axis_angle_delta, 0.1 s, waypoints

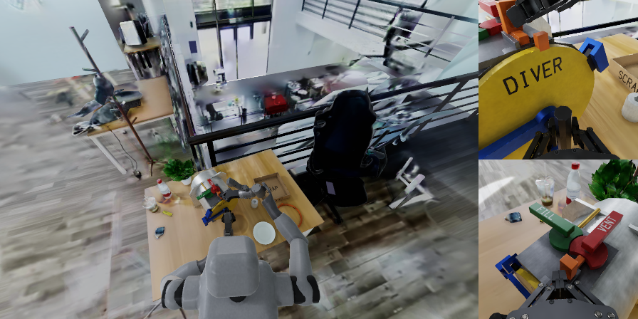R 508 105 281, 16 89 -42, 98 -17 0, 0. L 451 63 162, 96 3 -26, 3 -100 0, 19. Camera -65 -12 1292, 65 0 -76, -2 -100 -1

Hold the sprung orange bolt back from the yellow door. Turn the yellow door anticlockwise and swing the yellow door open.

right rotation: -0.41 -0.58 -0.70 0.7
left rotation: -0.15 0.01 0.99 0.3; gripper: 0.0
